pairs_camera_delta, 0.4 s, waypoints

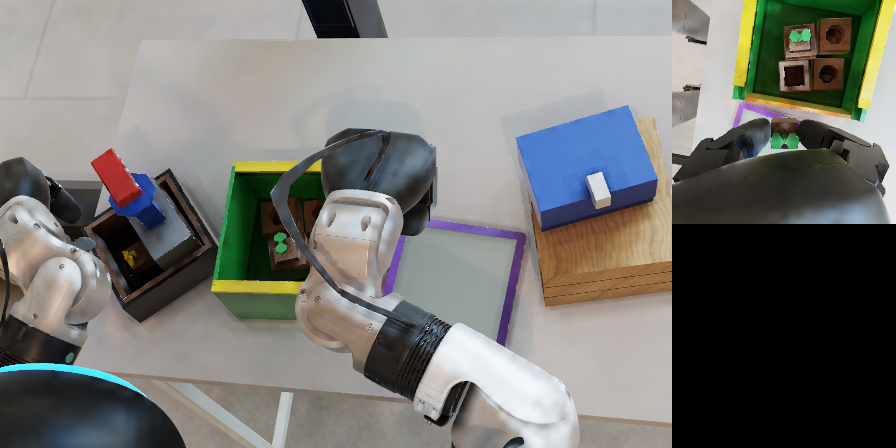R 23 -3 843, -3 47 88, -5 -88 47, 21, tips -20 74 128, -21 101 123, -51 43 53. L -239 6 906, 45 27 85, -50 -71 49, 26, tips 20 64 126, 15 91 124, 47 33 51. Camera 854, -23 -41 -88

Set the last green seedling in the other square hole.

R: position x=-10 y=-4 z=-3 rotation rx=-1.7 ry=-1.2 rz=-2.3 grip=-4 thumb thumb_x=+0 thumb_y=+0 thumb_z=+0 index index_x=+0 index_y=+1 index_z=+0 | L: position x=+0 y=+0 z=+0 rotation rx=+0.0 ry=-0.1 rz=+0.0 grip=+6 thumb thumb_x=+0 thumb_y=+0 thumb_z=+0 index index_x=+0 index_y=+0 index_z=+0
